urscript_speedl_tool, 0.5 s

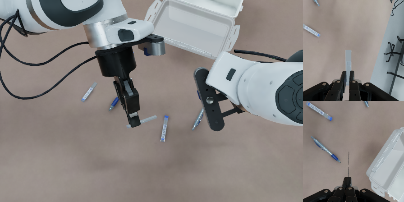R 184 634 352, -5 85 53, -31 -52 80, 1. L -32 628 252, 24 70 -67, 29 -71 -64, 10. Camera 799, 1 90 43, 100 -1 0

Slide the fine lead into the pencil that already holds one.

speedl(in_tool([-0.089, 0.009, 0.024, 0.20, -0.17, -0.04]), a=5) # right
rq_move(254) # right
speedl(in_tool([0.000, 0.000, 0.000, 0.00, 0.00, 0.00]), a=5) # left
rq_move(231) # left
